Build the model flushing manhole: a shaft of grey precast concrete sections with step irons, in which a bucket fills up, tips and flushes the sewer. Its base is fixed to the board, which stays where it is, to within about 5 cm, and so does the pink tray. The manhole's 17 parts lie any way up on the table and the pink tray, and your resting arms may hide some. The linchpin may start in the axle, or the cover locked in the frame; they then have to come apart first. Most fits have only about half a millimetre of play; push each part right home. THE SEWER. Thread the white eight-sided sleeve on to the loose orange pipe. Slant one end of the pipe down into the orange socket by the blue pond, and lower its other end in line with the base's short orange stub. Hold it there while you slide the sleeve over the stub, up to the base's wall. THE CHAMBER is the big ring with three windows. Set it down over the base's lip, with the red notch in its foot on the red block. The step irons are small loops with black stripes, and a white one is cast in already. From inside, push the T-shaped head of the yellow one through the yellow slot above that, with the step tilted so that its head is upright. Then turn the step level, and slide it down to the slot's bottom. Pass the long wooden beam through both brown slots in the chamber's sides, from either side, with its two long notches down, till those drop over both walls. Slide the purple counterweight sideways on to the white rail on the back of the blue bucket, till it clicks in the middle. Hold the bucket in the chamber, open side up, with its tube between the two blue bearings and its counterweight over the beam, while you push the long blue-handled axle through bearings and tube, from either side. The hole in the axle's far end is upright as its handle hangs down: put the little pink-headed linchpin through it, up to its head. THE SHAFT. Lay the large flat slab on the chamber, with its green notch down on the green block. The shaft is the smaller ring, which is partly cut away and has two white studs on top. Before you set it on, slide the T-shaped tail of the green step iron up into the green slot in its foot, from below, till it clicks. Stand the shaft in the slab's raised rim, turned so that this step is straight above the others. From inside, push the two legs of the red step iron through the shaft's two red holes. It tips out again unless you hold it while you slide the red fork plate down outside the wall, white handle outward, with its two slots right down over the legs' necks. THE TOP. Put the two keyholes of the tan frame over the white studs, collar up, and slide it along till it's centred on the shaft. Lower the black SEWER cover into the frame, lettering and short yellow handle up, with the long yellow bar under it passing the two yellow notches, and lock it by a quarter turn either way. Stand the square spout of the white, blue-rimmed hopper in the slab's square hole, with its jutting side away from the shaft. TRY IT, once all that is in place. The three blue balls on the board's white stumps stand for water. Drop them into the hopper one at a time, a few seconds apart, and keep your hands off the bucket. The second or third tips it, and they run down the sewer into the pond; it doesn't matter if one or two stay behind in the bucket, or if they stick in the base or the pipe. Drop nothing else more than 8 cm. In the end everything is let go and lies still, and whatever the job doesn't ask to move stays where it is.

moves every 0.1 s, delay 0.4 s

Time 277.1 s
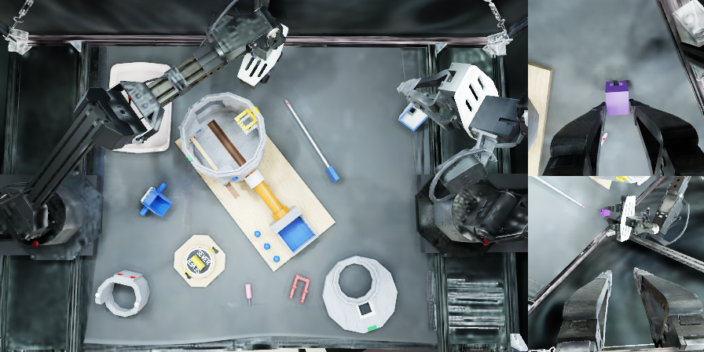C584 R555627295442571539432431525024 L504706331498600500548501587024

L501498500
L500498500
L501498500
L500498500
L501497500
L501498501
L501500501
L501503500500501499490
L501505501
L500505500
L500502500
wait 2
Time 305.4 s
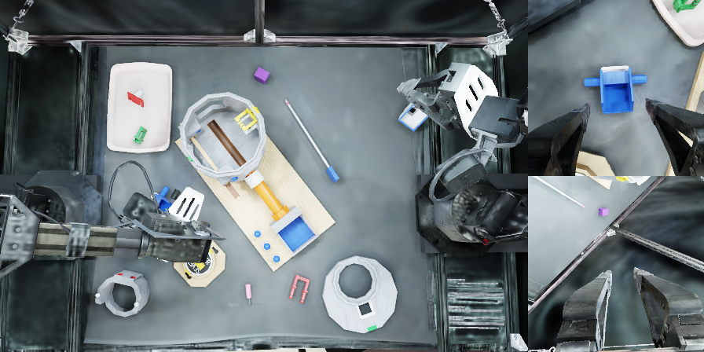C584 R555627295442571539432431525024 L448698249451582528548498588061

L490511506
L492507505
L492506505
L491507505
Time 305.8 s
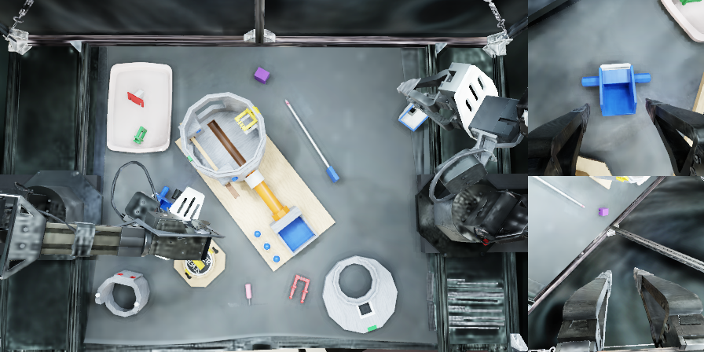C584 R555627295442571539432431525024 L447703250451583527548499588061

L490508506
L490508506
L492506505
L494504505
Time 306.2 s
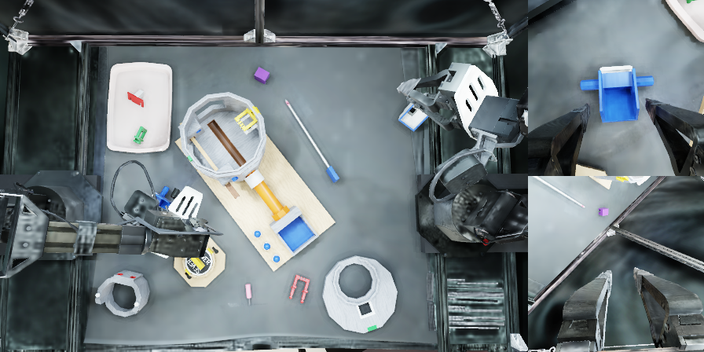C584 R555627295442571539432431525024 L446705250451583527548500588061

L495502504
L494502504
L494501504
L494501504
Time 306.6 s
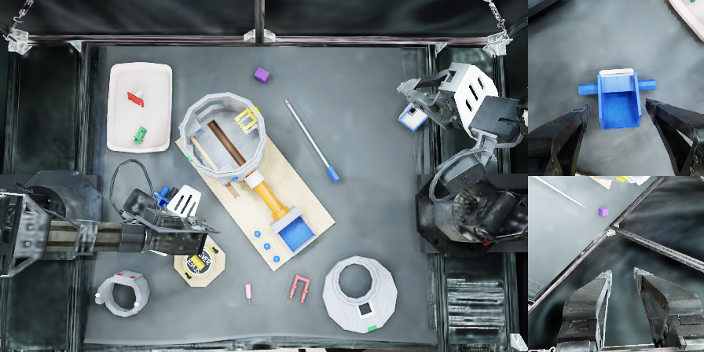C584 R555627295442571539432431525024 L445707251451583527548500588061

L496501502
L497501501
hold
hold
hold
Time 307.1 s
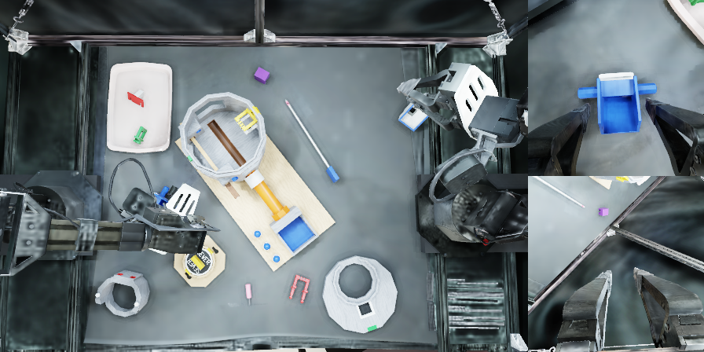C584 R555627295442571539432431525024 L444707251450582527547500588061

hold
L501500500500500500460
L501500500500500500460
L500500500500500500460
L501499500500500500461
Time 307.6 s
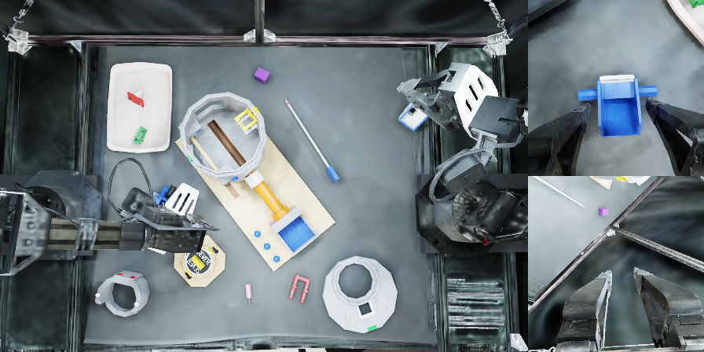C584 R555627295442571539432431525024 L444707252450582527547500588061

L501500500500500500461
L500500500500500500461
hold
hold
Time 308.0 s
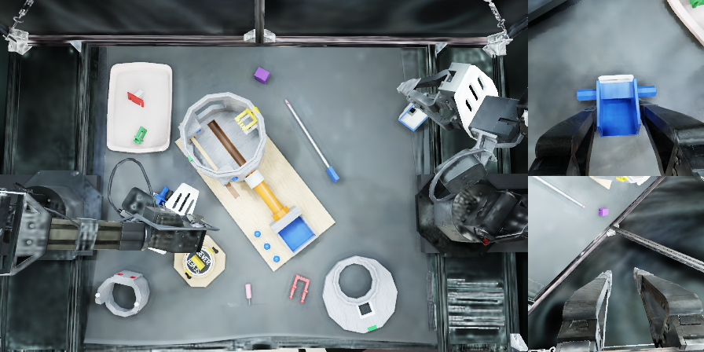C584 R555627295442571539432431525024 L444707252449582527547500588039

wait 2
L501497500
L501494500
L500483501500506499490
L500472501500513497490
L500477500499528497490
L498488499499541497490
L498495498499547498490
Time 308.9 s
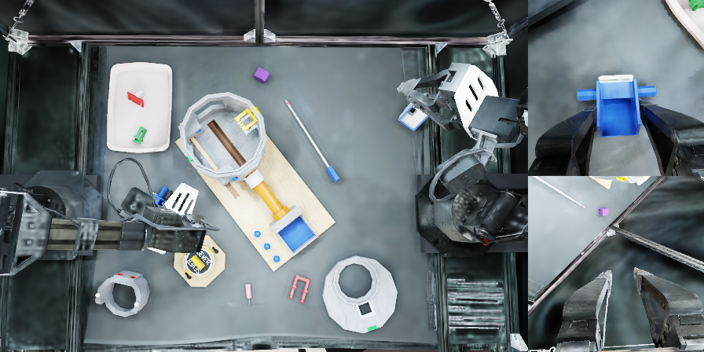C584 R555627295442571539432431525024 L443706252449581528548500588039

L500497498499549499490
L502498497500548500490
L502499496501547501490
L502508496501534501490
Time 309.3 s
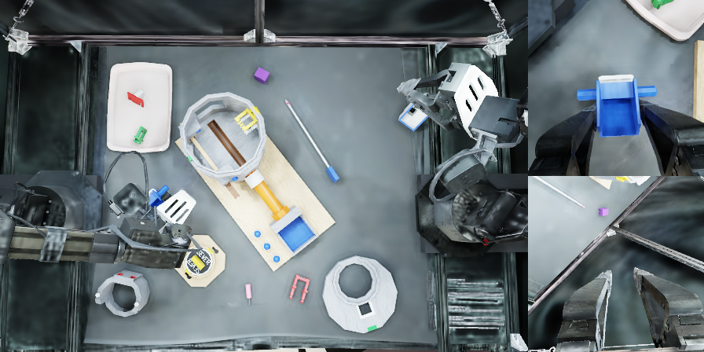C584 R555627295442571539432431525024 L442700253466583544579499561039

L502516497500522500490
L501513498500511500490
L500507499500506501490
L500502499501504501490
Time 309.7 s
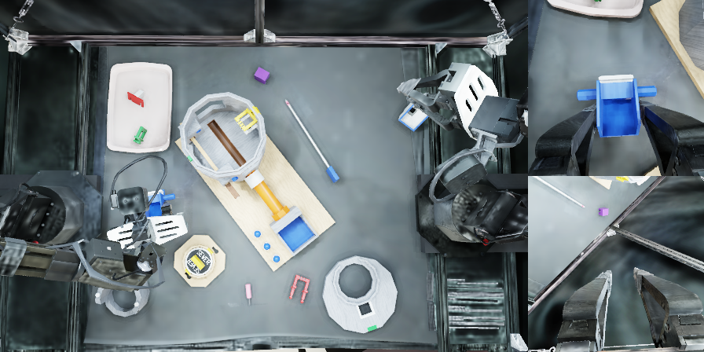C584 R555627295442571539432431525024 L442701252493583556599500512039

L500502499
L500501498
L499501498
hold
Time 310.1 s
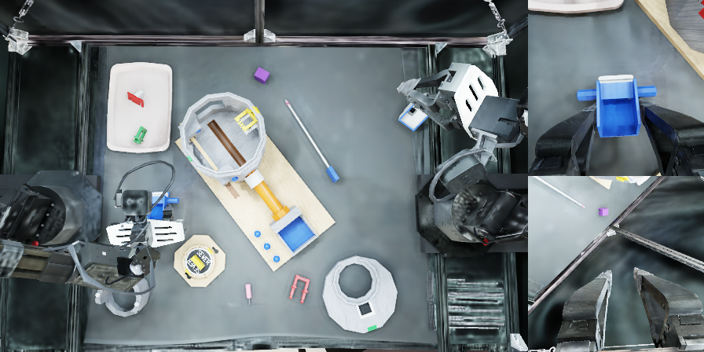C584 R555627295442571539432431525024 L443704252498583556600500505039

hold
hold
hold
L500503500
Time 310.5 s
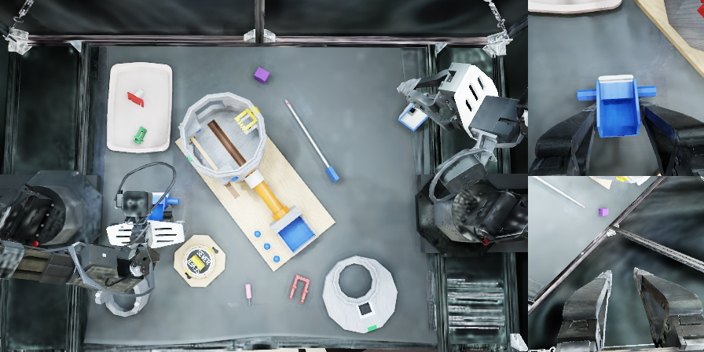C584 R555627295442571539432431525024 L443704252498583556600500503039

L500506501
L500508501
L500508501
L500505501
L501502501
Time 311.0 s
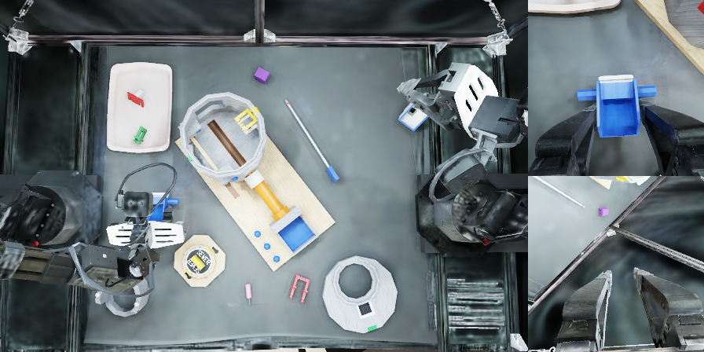C584 R555627295442571539432431525024 L443705252498582557600501501039

hold
hold
hold
L500500500499498499516
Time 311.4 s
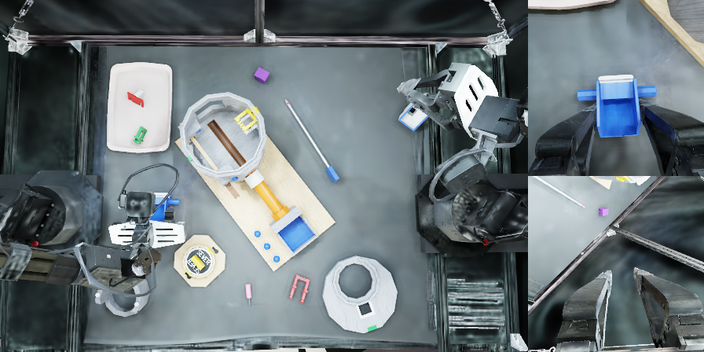C584 R555627295442571539432431525024 L443707252499582557600501501039

L500500500499498500516
L500500500500499500514
hold
hold
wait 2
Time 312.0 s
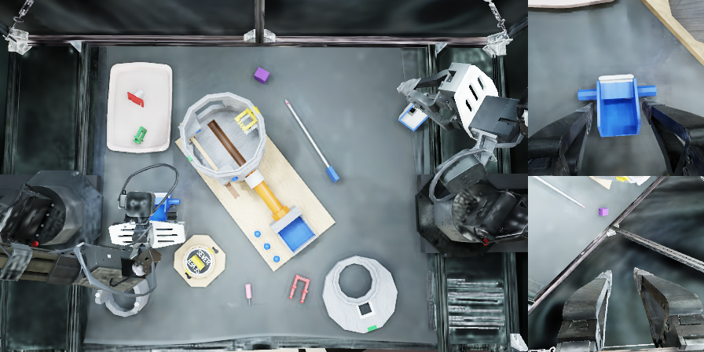C584 R555627295442571539432431525024 L443707252498583556600501502054

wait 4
L501497498
L501495496
L501488491
L501482486
L501476482499501498508
L500473479499501498508
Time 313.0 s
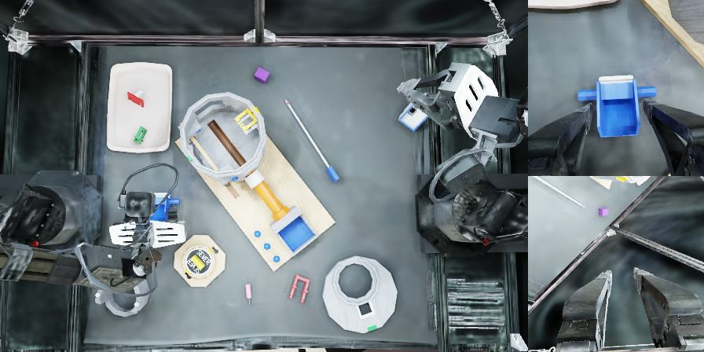C584 R555627295442571539432431525024 L443706252497582557600501503054

L499483487
L499495495
L499502501
L500502501
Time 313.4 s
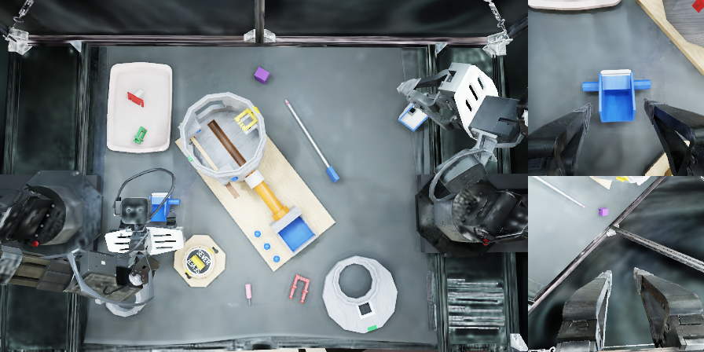C584 R555627295442571539432431525024 L443699247498582557600500504061

L498502502
L497501502
L498501501
L498501502
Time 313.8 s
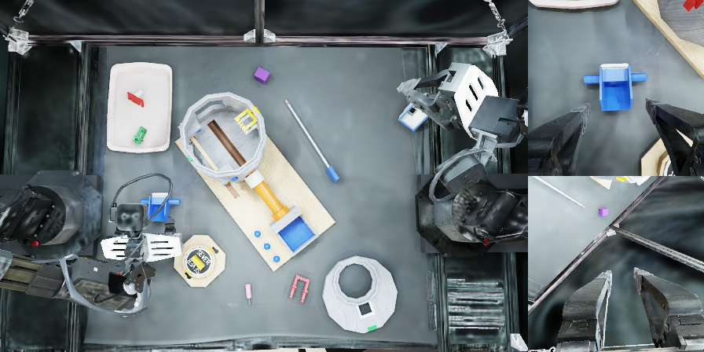C584 R555627295442571539432431525024 L443698246499583556600499503061

L498501502
L498501501
hold
hold
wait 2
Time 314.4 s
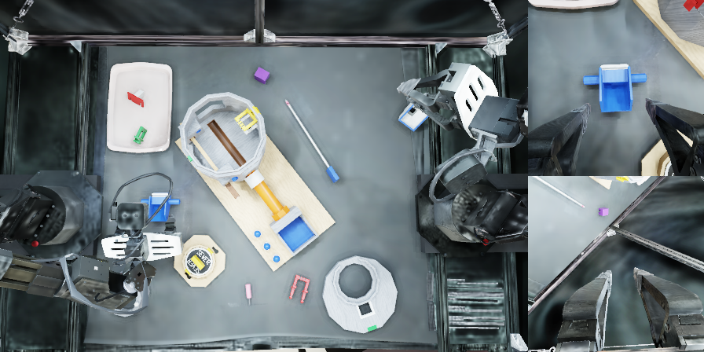C584 R555627295442571539432431525024 L443699246499583556600499503061

L500505503501500500500
L500510506
L500513508501501500500
L499514509
L500512508
L499511507
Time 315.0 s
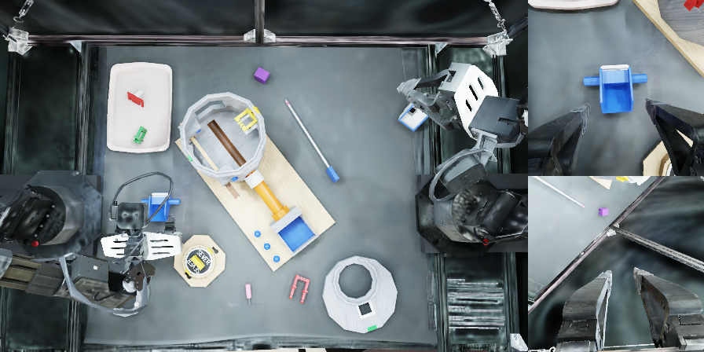C584 R555627295442571539432431525024 L443700247500582557600499501061

L499507505
L499506504
L499507504
L499508505
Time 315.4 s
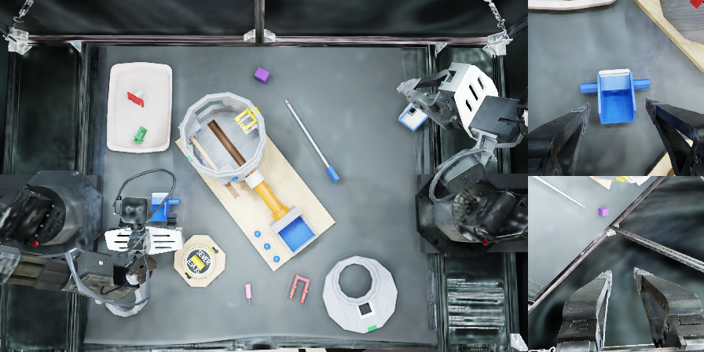C584 R555627295442571539432431525024 L443704250501582557600499500061

L499509506
L499506504
L499504502
L499502501
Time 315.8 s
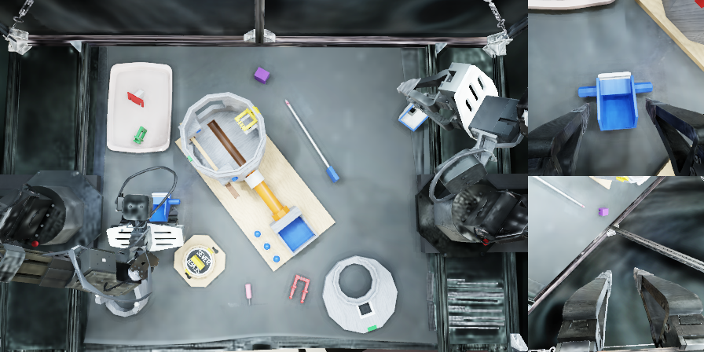C584 R555627295442571539432431525024 L443705251501582557600499500061

L498502501
L498502501
L499502501
hold
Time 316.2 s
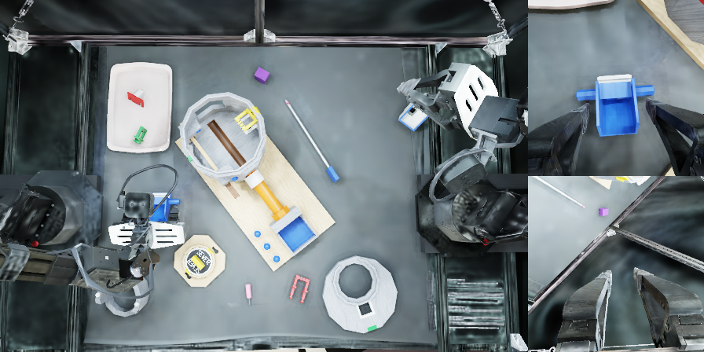C584 R555627295442571539432431525024 L443707252501582557600499500061

hold
hold
hold
L500500500501500500460
L500500500501500500460
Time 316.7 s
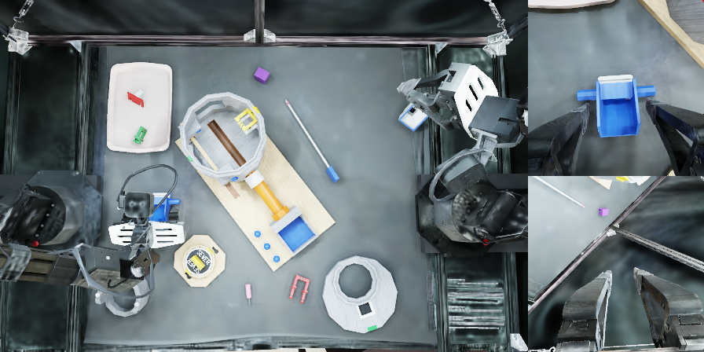C584 R555627295442571539432431525024 L443707252500582557600499501061

L500500500500500500460
L500499499500500500461
L500499499500500500461
L500499499500500500461
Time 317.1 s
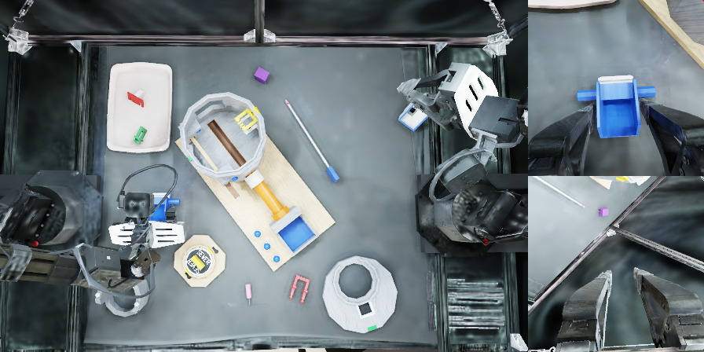C584 R555627295442571539432431525024 L443707252500582558600499502039

hold
hold
hold
hold
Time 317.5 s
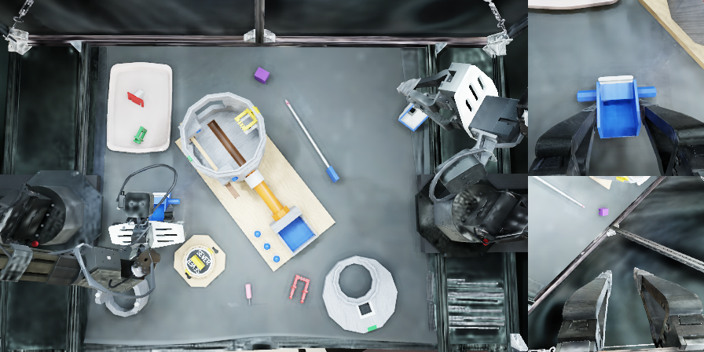C584 R555627295442571539432431525024 L443707252499582558600499502040

L501496500
L500493500
L500483500500509500490
L501474501499518500490
L501480501499531500490
L500491501499539500490
L500507498500533500490
L500517498500523500490
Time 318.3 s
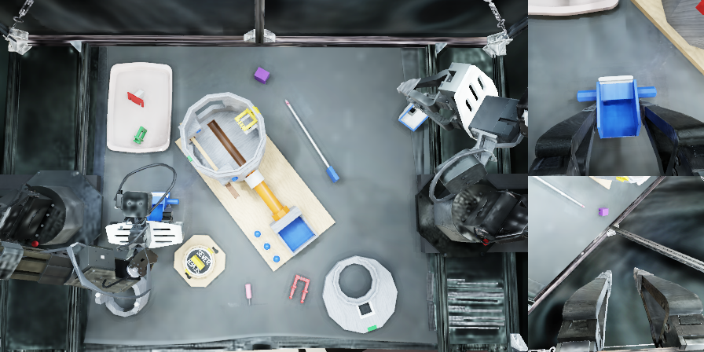C584 R555627295442571539432431525024 L443702252505582557600499493040

L499515498501513501490
L499509499501506501490
L499504500
L499503500
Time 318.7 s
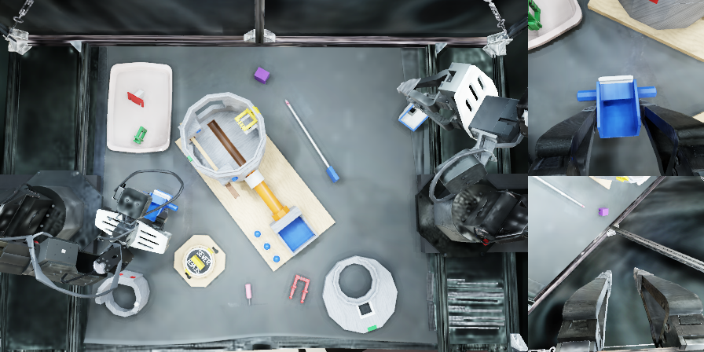C584 R555627295442571539432431525024 L443702252526583550590498456040

L498502501
L499502500
L499502500
hold
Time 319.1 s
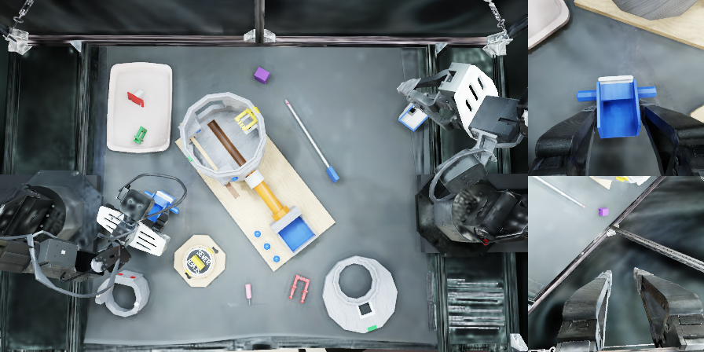C584 R555627295442571539432431525024 L443703252528582549588499452040

hold
hold
hold
L500503500
L500506501
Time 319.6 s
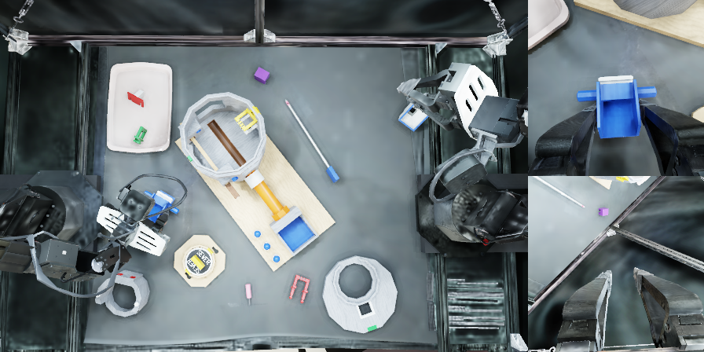C584 R555627295442571539432431525024 L443704252528582549587499452040

L500508501499500500490
L500508501
L500505501
L500502502
L500501502
L500500502
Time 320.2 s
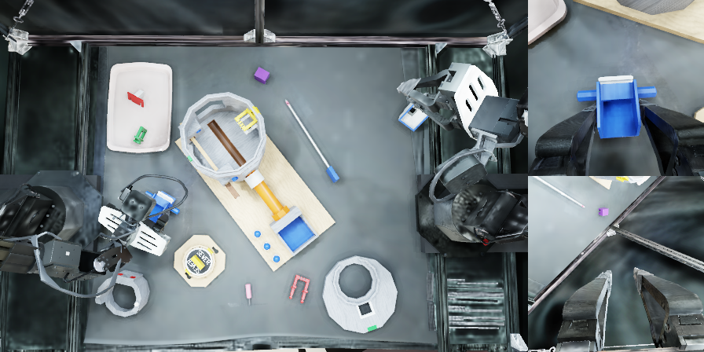C584 R555627295442571539432431525024 L443706252528583549587499451040

L500500502
L500500502
L500500502
hold
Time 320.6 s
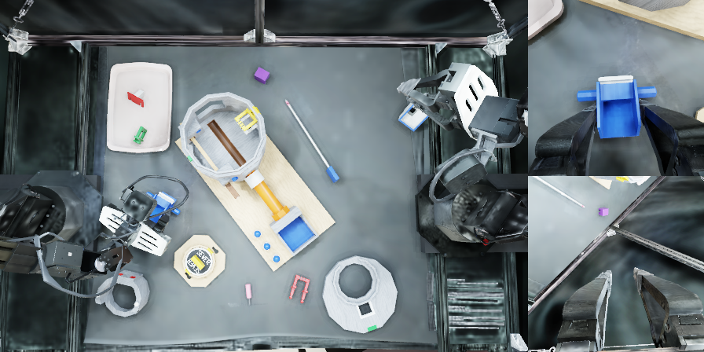C584 R555627295442571539432431525024 L443707252528583548587499451040

hold
hold
hold
L500500500499500500516
L500500500499500500516
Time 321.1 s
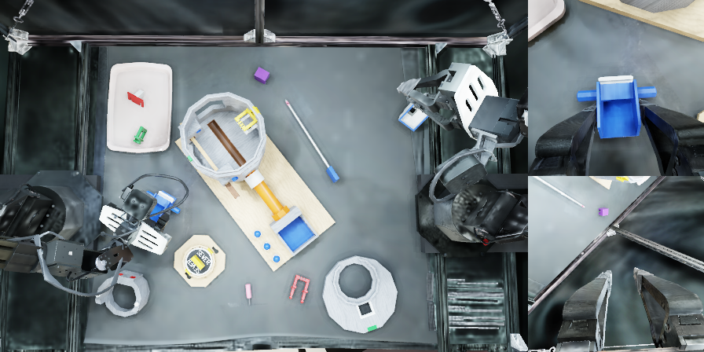C584 R555627295442571539432431525024 L443707252528583549587499451040

L500500500500500500514
hold
hold
hold
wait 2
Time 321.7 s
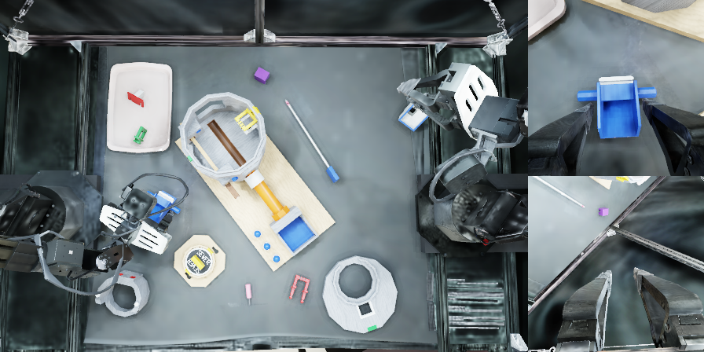C584 R555627295442571539432431525024 L443707252528583548588499452054

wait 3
L500498498
L499496497
L498490493
L497484490
L495477485500500499507
L494473482500499498507
L497483488
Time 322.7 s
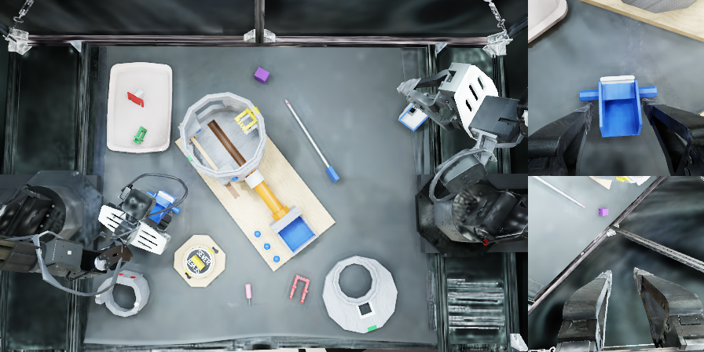C584 R555627295442571539432431525024 L442705252527583549588500452054

L500495495
L502500499
L502500499
hold
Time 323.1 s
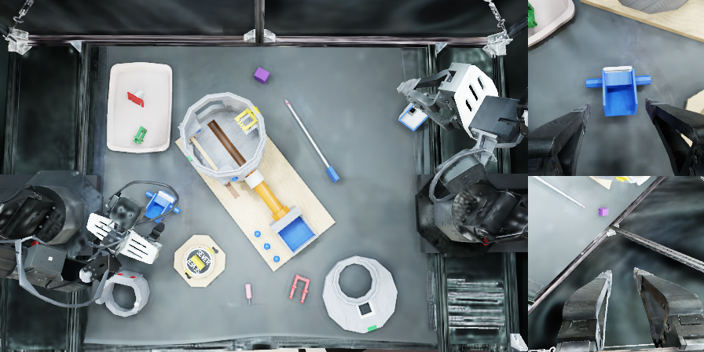C584 R555627295442571539432431525024 L439699248528582550587499451061

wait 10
L502505503
L504510505501499500500
L504513507
L502514508
L501512508
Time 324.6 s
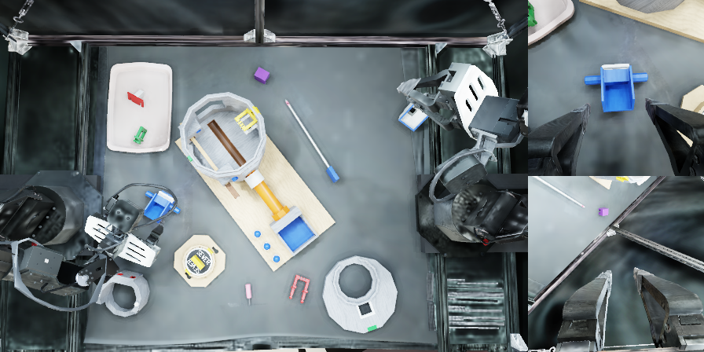C584 R555627295442571539432431525024 L440699247529582549588498452061

L499511508502500502500
L497507505
L497507504
L498507505
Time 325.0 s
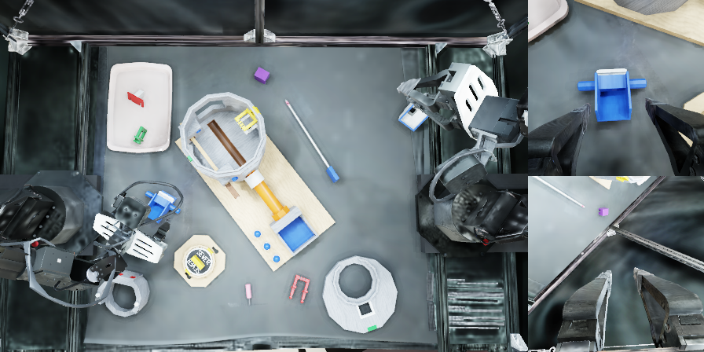C584 R555627295442571539432431525024 L443703249529582550588498453061

L498509506
L497509507
L496506506
L495504504
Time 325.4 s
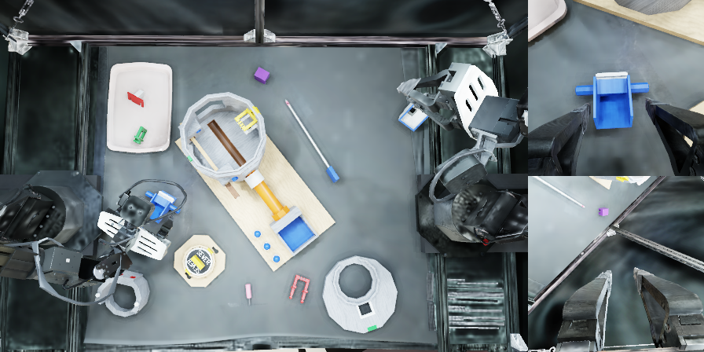C584 R555627295442571539432431525024 L444705251528581551588499453061

L495502503
L495502502
L495502502
L494502502
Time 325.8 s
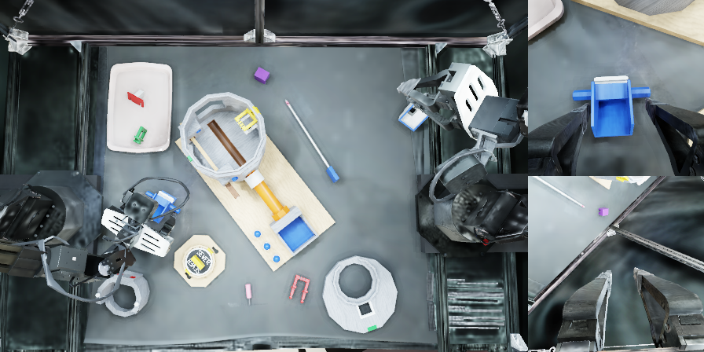C584 R555627295442571539432431525024 L444707252528581551588499453061

L496501501
L497501501
hold
hold
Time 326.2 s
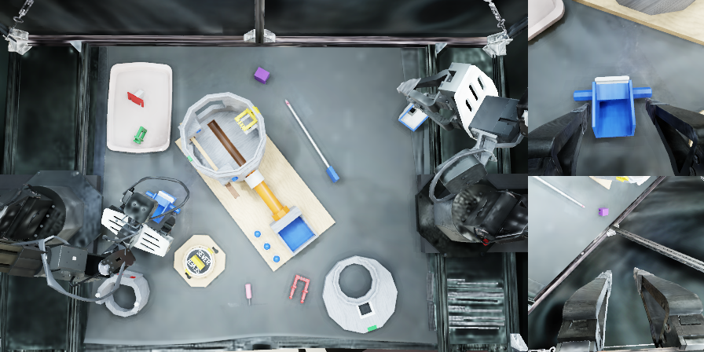C584 R555627295442571539432431525024 L444707252528581551588500453061

hold
hold
L500499500500501499460
L500499500500501499460
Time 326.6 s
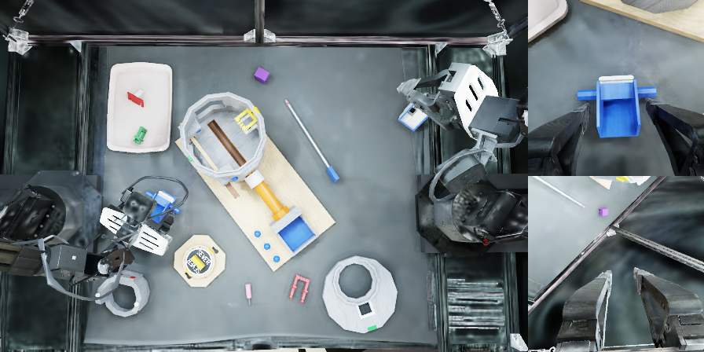C584 R555627295442571539432431525024 L443707252527581551588500453061

L501500500500500500460
L501500499500500500461
L501500499499500500461
L501500499500500500461
hold
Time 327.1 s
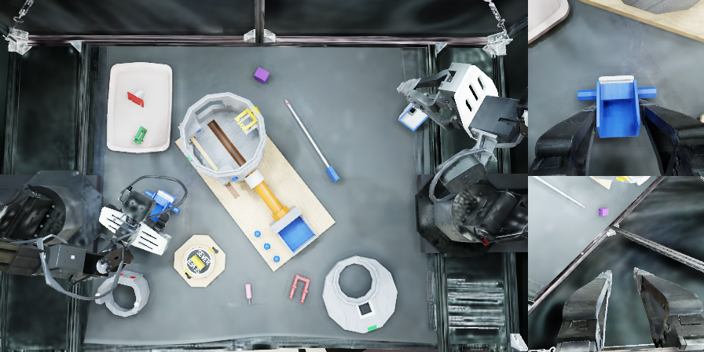C584 R555627295442571539432431525024 L443707253527581551588500453040

L502500499
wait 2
L501497499
L500495500
L500486500500502500490
L501477500499504500490
L501479501498516501490
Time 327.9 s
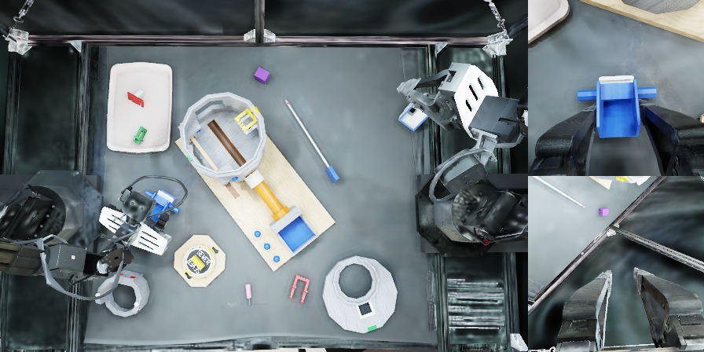C584 R555627295442571539432431525024 L443707252527581551588500453040

L501485502497528502490
L499496503498533501490
L497502503500533499490
L497510501501522499490
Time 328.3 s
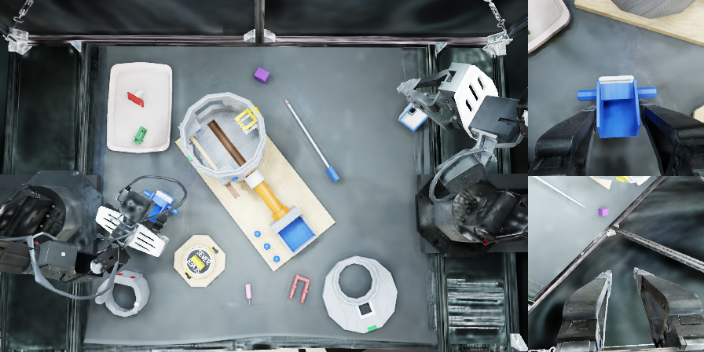C584 R555627295442571539432431525024 L443701252531582548583501445040

L497516501501511499490
L497513501501505500490
L497508502
L497504503
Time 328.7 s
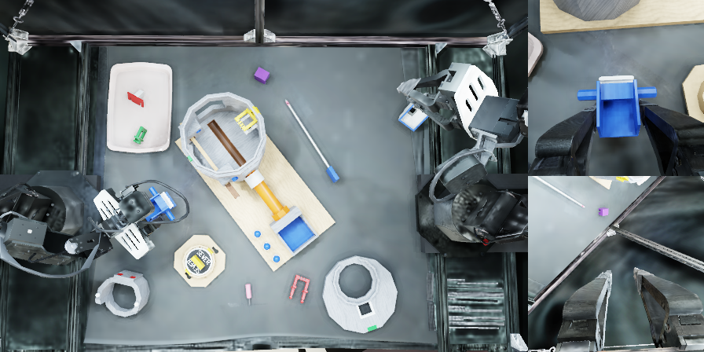C584 R555627295442571539432431525024 L444700252547582532556500417040

L497503504
L496503504
L496503504
L498502502
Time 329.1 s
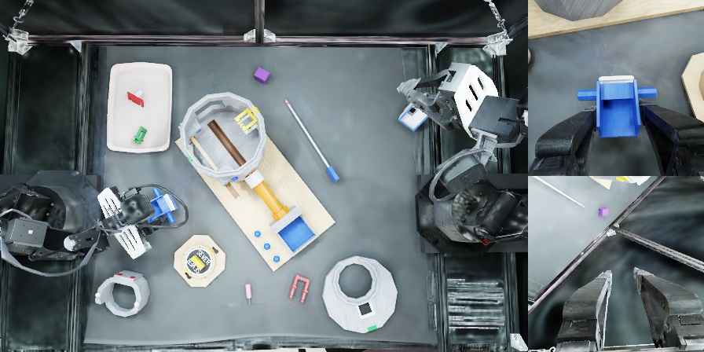C584 R555627295442571539432431525024 L444703251549582530552500415040

L499501501
hold
hold
hold
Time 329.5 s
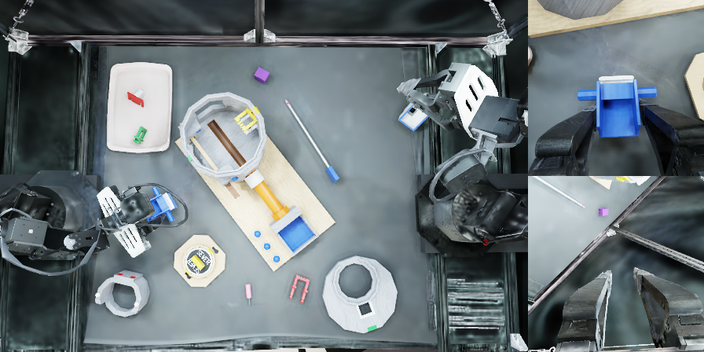C584 R555627295442571539432431525024 L443703252549582530553500415040

L500503500
L499506500
L500505500
L500505500
L500506500
L500505500
L500503500
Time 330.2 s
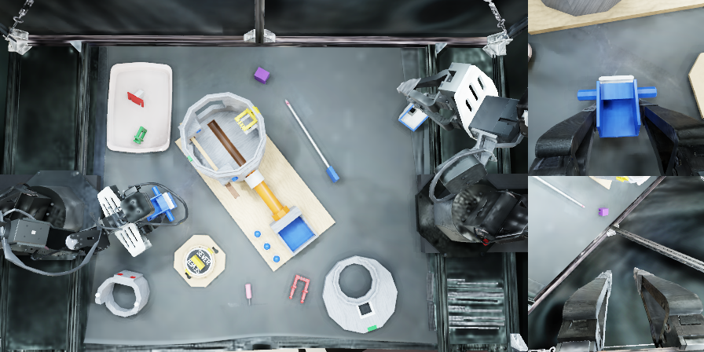C584 R555627295442571539432431525024 L443705252548582530553500415040

hold
hold
hold
hold
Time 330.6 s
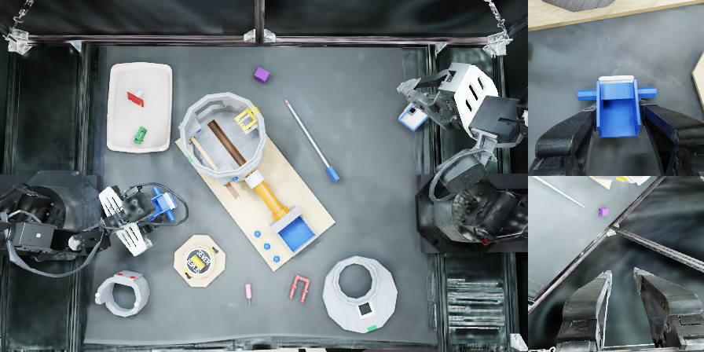C584 R555627295442571539432431525024 L443707252548582530553500415040

L500500500500500500516
L500499500500500500516
L500500500500500500514
hold
hold
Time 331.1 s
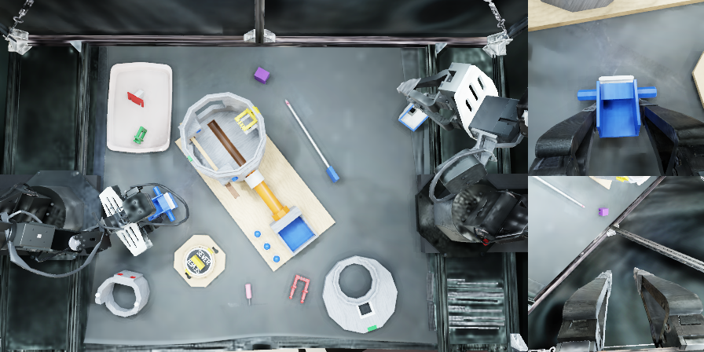C584 R555627295442571539432431525024 L443707252548582530553500415040

hold
hold
hold
hold
